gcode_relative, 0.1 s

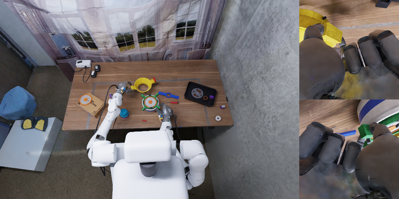R 432 -95 89, 44 43 -79, -71 70 -1, 13, tips -46 -155 228, -46 -176 229, -17 -148 130, 6 -146 128, 25 -145 122. L 626 125 96, 14 -34 -93, 92 38 0, 37, tips -80 143 219, -82 192 220, -37 148 124, -17 150 123, 3 155 118. Camera -130 -5 1335, 46 -2 -89, -5 -100 -1

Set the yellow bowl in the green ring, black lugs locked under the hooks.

T1 G91 G1 X0.0 Y0.0 Z0.0 A0.0 B0.0 C0.0 S0.0
T2 G91 G1 X0.0 Y0.0 Z0.0 A0.0 B0.0 C0.0 S0.0
